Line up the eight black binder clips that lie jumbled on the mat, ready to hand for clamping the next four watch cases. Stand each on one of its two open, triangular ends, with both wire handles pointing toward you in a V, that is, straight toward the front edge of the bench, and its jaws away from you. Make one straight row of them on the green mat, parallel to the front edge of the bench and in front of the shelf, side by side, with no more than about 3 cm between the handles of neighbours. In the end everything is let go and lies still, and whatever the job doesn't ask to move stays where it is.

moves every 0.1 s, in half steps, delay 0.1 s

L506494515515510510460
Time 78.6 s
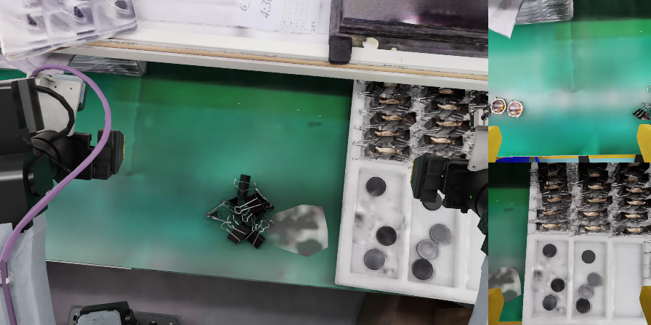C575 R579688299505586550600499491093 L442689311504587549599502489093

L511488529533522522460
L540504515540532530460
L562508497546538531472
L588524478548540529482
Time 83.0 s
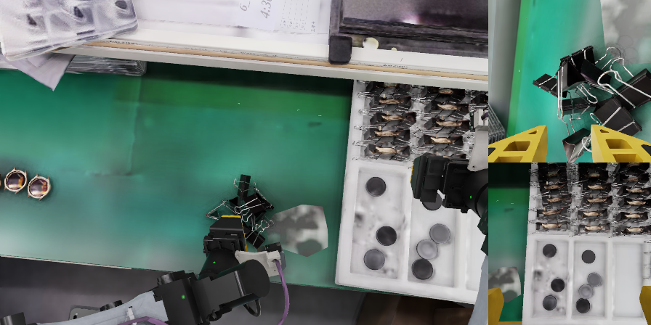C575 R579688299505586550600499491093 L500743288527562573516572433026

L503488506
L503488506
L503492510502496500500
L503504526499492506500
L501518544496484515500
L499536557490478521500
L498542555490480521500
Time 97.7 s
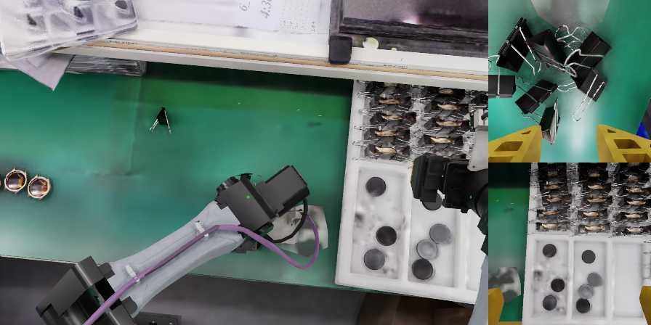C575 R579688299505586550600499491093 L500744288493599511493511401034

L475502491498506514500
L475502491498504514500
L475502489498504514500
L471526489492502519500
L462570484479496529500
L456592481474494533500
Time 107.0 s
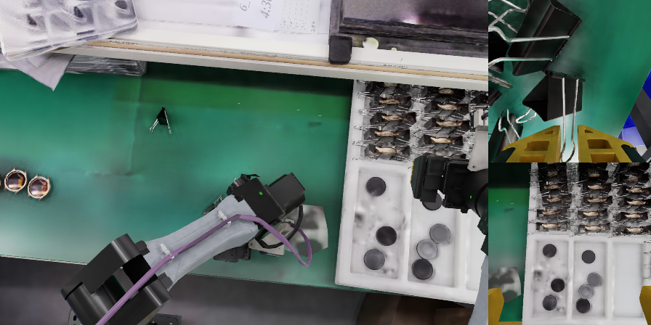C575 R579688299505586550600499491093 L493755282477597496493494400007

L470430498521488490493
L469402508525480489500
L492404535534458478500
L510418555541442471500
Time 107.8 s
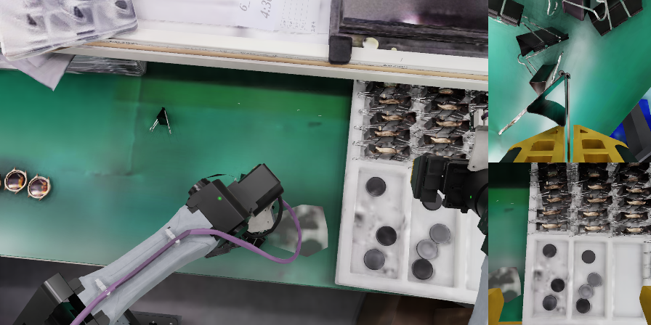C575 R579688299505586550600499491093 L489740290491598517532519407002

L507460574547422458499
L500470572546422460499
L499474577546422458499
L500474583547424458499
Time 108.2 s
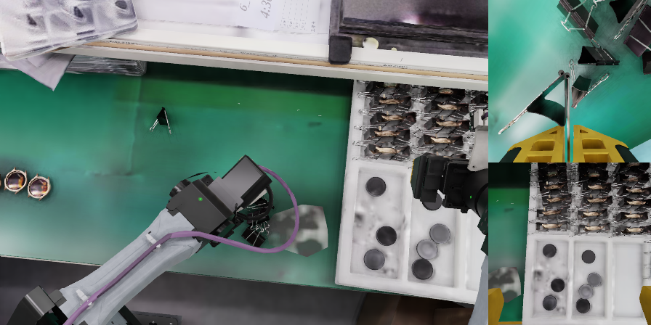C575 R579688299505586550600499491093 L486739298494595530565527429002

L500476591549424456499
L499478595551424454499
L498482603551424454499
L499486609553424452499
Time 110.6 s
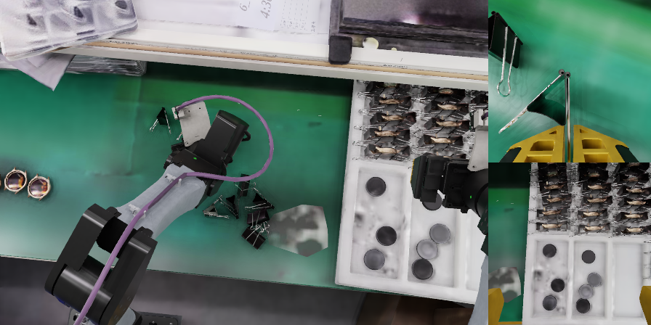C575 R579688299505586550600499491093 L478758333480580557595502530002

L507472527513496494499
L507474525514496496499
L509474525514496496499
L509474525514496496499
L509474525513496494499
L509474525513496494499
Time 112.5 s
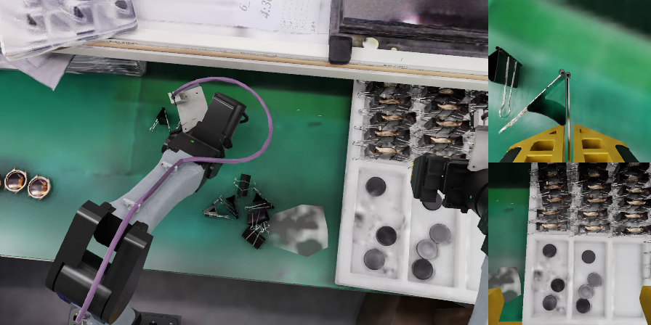C575 R579688299505586550600499491093 L478753338483584552594499533002

L508504483477508493499
L510506485485508496499
L511502491492506497499
L512498499496506498499
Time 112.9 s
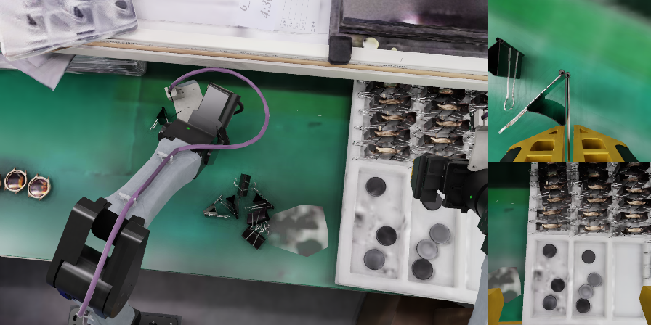C575 R579688299505586550600499491093 L477754336485588544594500533002

L512496503498506498499
L513494505
L513494507500506496499
L513494507500506496499
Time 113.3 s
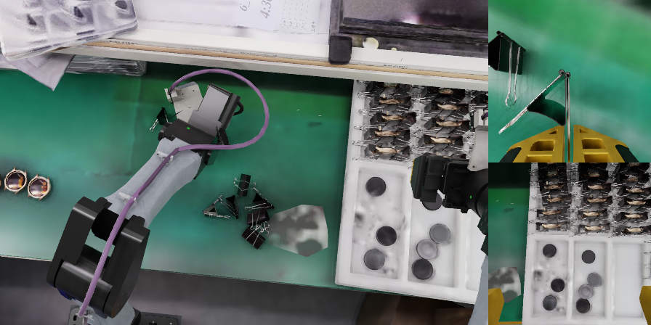C575 R579688299505586550600499491093 L477754335484589543594501533002

L513494507
L513492509
L513492509
L511492509
L511492509
L511492509
L511492509
L511492509
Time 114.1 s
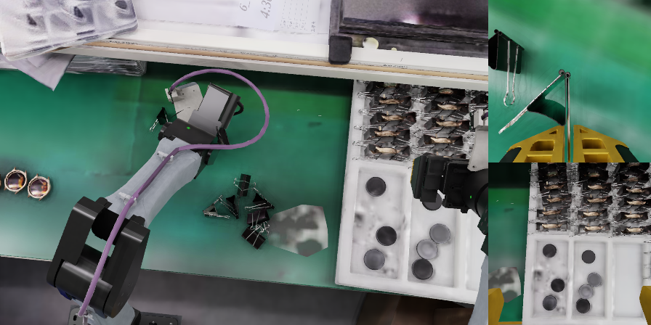C575 R579688299505586550600499491093 L478754335485589543595500532002

L509494507
L506498503
hold
hold
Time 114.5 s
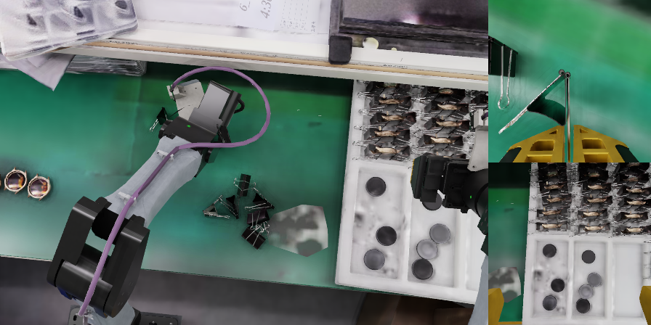C575 R579688299505586550600499491093 L479753336487589543595499531002

hold
L504502496
L503504490498502502499
L505504487
L505510487
L501516490496502502499
L499522490494502503499
L499526490493502505499
L501528490493502505499
L503524492494502503499
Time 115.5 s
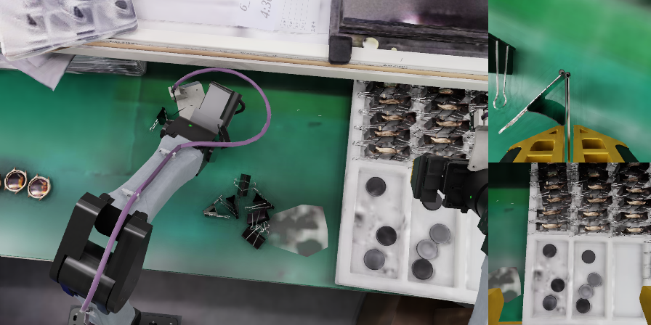C575 R579688299505586550600499491093 L478756336486590541595502530002

L503522494494500503499
L504520496
L504520496494500503499
L506518497
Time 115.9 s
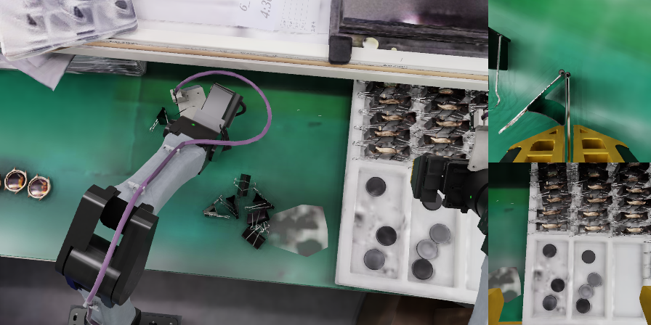C575 R579688299505586550600499491093 L478760335484591538595504530002

L506516499496500502499
L506522497
L500500500500500500499
hold
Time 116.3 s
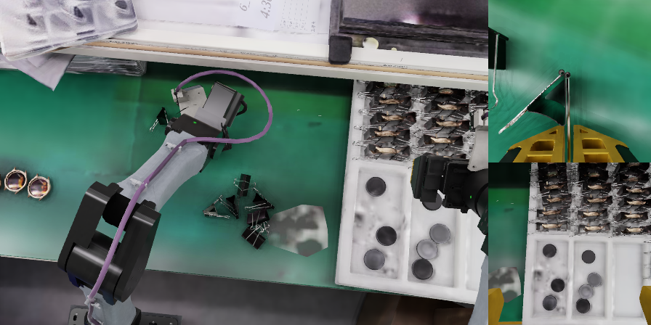C575 R579688299505586550600499491093 L478760335484592537595505530002

hold
hold
L504498498500502500525
L505496495500502500525
L507486489504502498517
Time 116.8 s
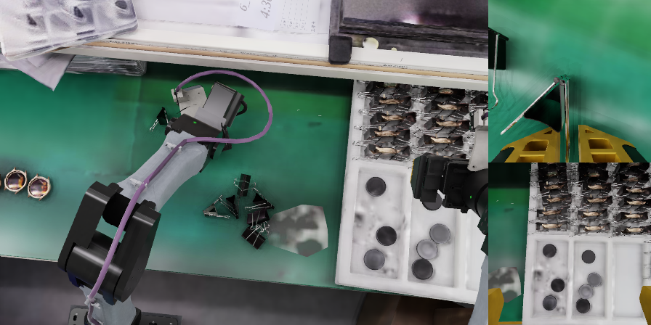C575 R579688299505586550600499491093 L478760335484592537595505530025

L508474483506504497500
L511458473509506495500
L514440462513508492500
L521428439508514499500
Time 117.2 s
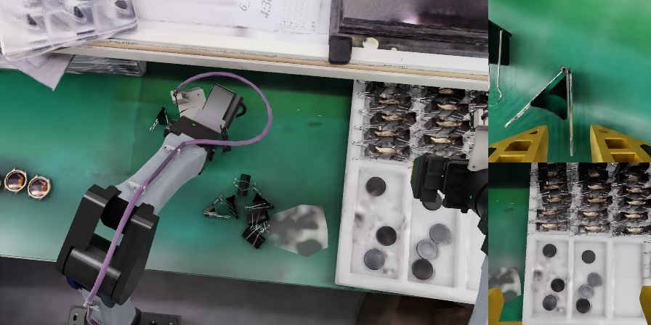C575 R579688299505586550600499491093 L478758332485591538596504528025

L525430421499518508500
L523450421488530519500
L514470428483540528500
L509472441482552534500
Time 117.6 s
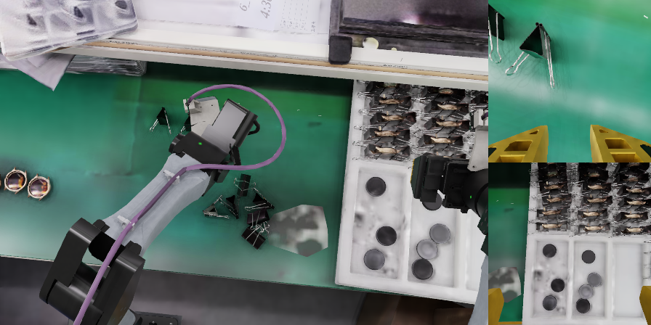C575 R579688299505586550600499491093 L485750323488592538599507514025

L514462448484560536500
L522458451486568538500
L524460449485572540500
L520464449483572540500
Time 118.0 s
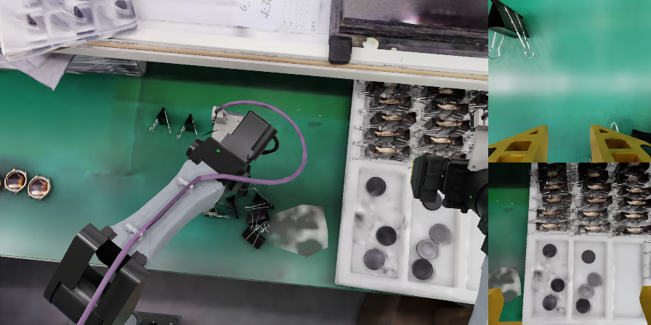C575 R579688299505586550600499491093 L490747316486593534596522481025

L518468450483572542500
L517474452481572543500
L514482450479572545500
L513488452479572547500
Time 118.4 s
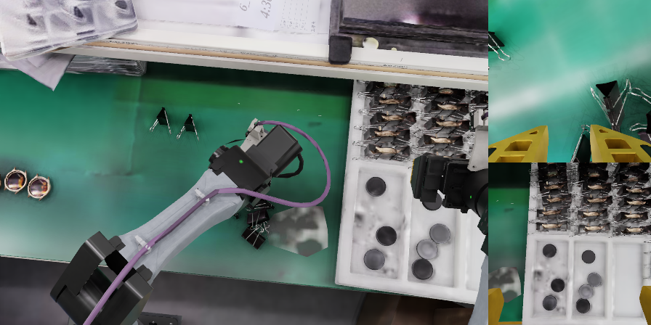C575 R579688299505586550600499491093 L497743310484593532578532446025

L513490452479572547500
L513490452479574547500
L511488454479574545500
L509488457479574545500
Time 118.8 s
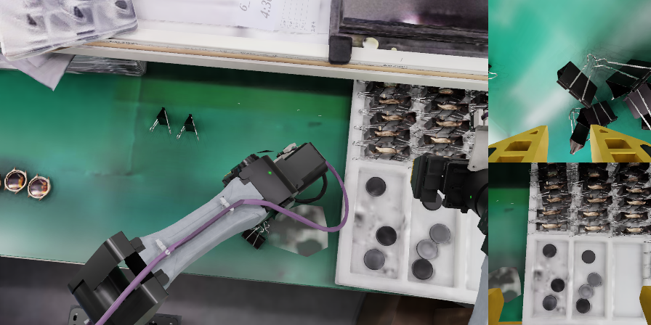C575 R579688299505586550600499491093 L503742304479593530547537420025

L509488459479572547500
L509488459479572547500
L509490459479574549500
L505490459479574549500
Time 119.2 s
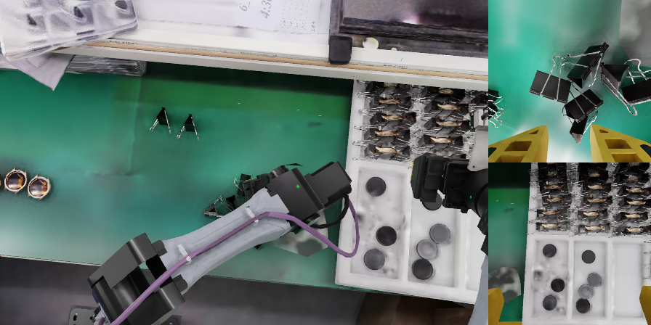C575 R579688299505586550600499491093 L508741298474592530509533406025

L504490461479574549500
L504490463479574549500
L502490466479574549500
L502490468479574549500
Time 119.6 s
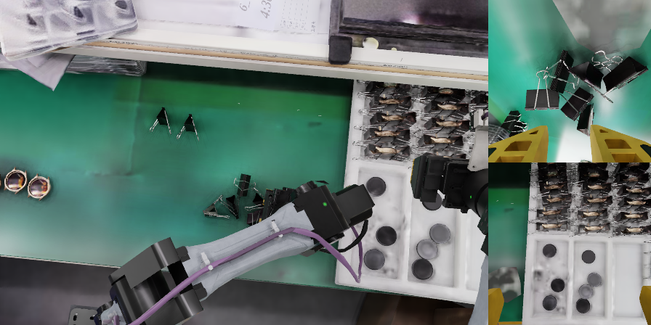C575 R579688299505586550600499491093 L513741293470590531470522407025

L500492468480574551500
L501494472480574551500
L499494474480576551500
L497496476480576551500
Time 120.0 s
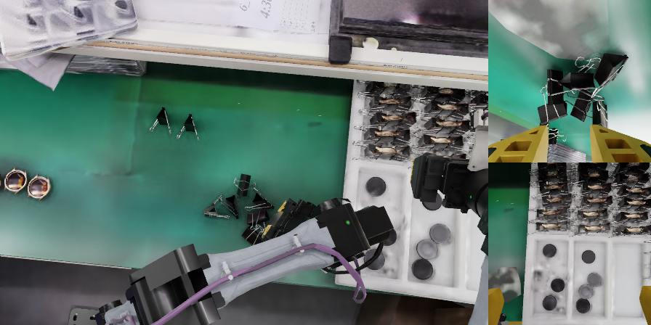C575 R579688299505586550600499491093 L518742289466588535436506423025

L498498480481576548500
L494500483483570546500
L490502487483566544500
L475518491487542542500
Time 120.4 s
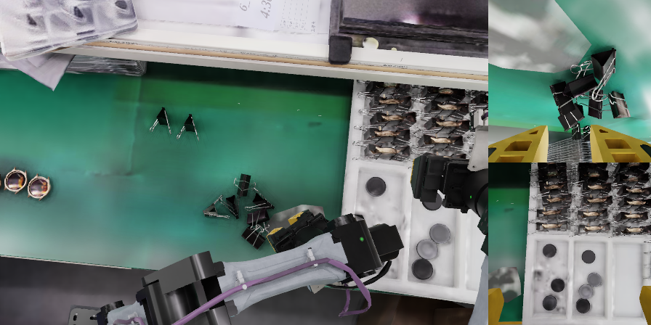C575 R579688299505586550600499491093 L520743286465585539415488449025

L459534495489522542500
L459530495494510535500
L459518495497506529500
L463504494499506522500
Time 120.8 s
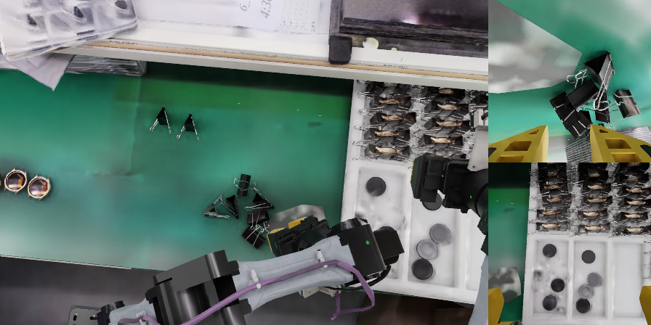C575 R579688299505586550600499491093 L520747286460584538413478457025

L465498496500504518500
L467496496500504518500
L467496496500504518500
L469496496500504518500
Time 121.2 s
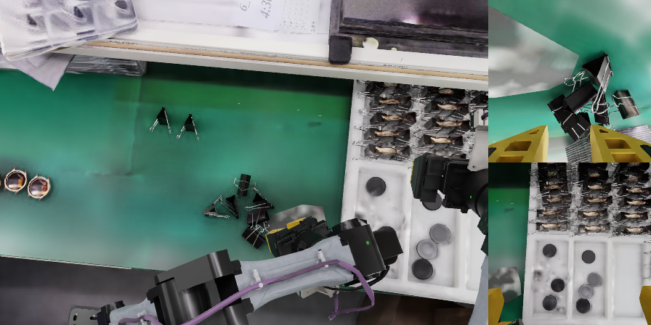C575 R579688299505586550600499491093 L519748286460583538412477457025

L469496496500504516500
L469496496500504516500
L469496496500504516500
L469496496500504516500
L469496496500504516500
L473494497502502514500
L475492497502502514500
L475492497501502512500
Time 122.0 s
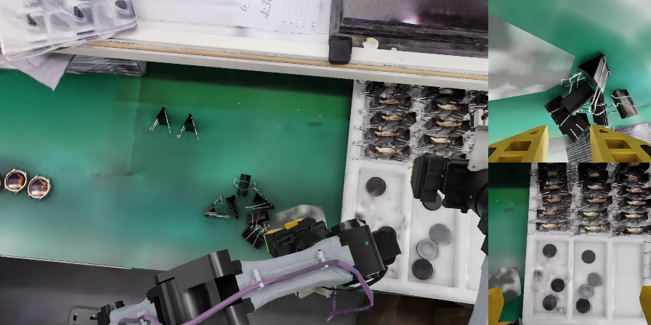C575 R579688299505586550600499491093 L518748286459583538413476458025

L475492497501502512500
L475494497499502512500
L477492497499502512500
L477492497499502512500
L477492495501502512500
L477492497501502512500
L477492497499500512500
L477492497499500512500
L477492497499500512500
L477492495499502512500
L466512498498498518500
L440548503491492529500
L426566505488490534500
L438554503491492529500
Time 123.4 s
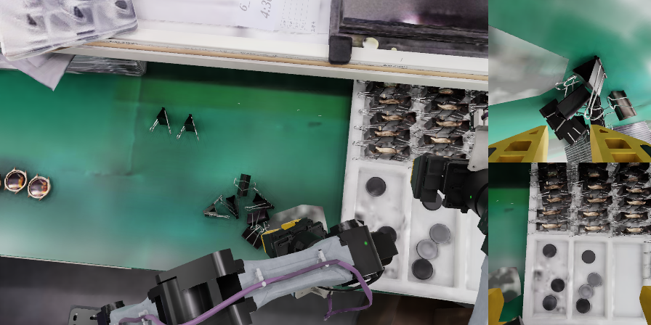C575 R579688299505586550600499491093 L514753286451580536416467457025

L462528502494494517500
L484504498499498506500
L488500497
L486500498499500506500
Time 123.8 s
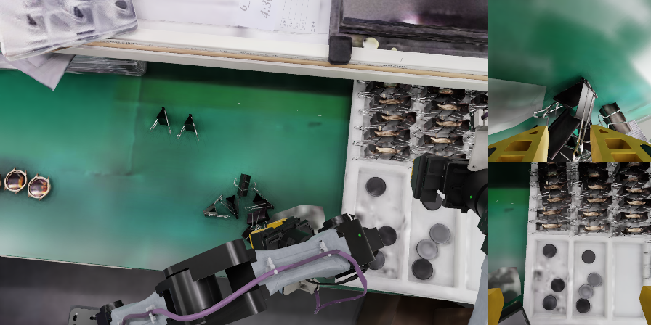C575 R579688299505586550600499491093 L511756287447578533418463456025

L485498496499500506500
L485498496497500506500
L483498496497500506500
L483498496497500508500
L483498496497500508500
L483498496497498508500
L483498496499498506500
L483498496497498506500
L483498496497498508500
L483498496497498508500
L483498496497498506500
L483498496497498506500
L483498496499498508500
L483498496497498508500
L483498496497498506500
L483498496497498506500
L483498496497498508500
L483498496497498508500
L483498496497500508500
L483498496497498506500
L483498496497498506500
L483498496499498508500
L483498496499498508500
L483498496497498506500
L483498496497498508500
L483498496497498506500
L483498496499498508500
L483498496497498508500
L483498496497498506500
L483498496499498506500
L483498496499498508500
L483498496497498508500
L483498496497498506500
L483498496499498506500
L483498496497498508500
L483498496497498508500
L485498496499500506500
L485500496
L487500495498500504500
L485500496
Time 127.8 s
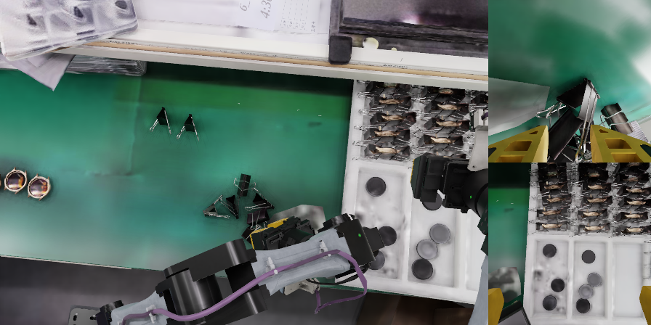C575 R579688299505586550600499491093 L511757287448578533418464456025

L485500494
L485500494
L487498495
L487498495
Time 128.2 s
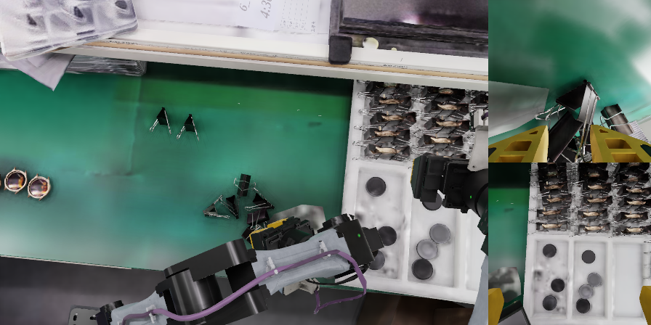C575 R579688299505586550600499491093 L511757287447578533418463456025

L487496495
L487498495
L487498495
L487498495
L487498495
L487498495
L489496495
L492494497
L494494497
L494494497
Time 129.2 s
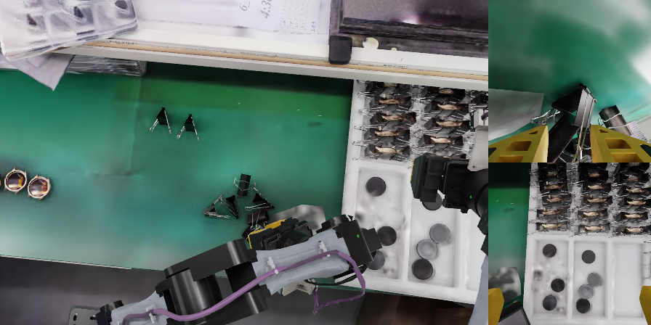C575 R579688299505586550600499491093 L510757286447578533418462456025

L494494499
L496494498
L496492498
L496492498
L496494498
L496492498
L496492498
L496492498
L496494498
L496492498
L496494498
L496494498500500500474
L496494498500500500474
L502496500502500498491
L508498501503500494494
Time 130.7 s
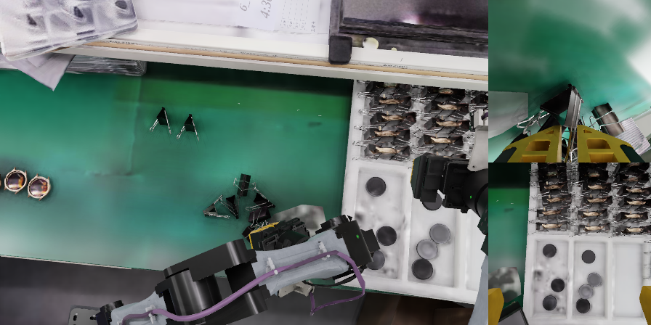C575 R579688299505586550600499491093 L508756286444576532419459457006

L508498501503500494494
L510498503503500494494
L508498503503500494494
L508498503503500494494
L504478483501504494494
L498458466502508496494
L499414460504508496494
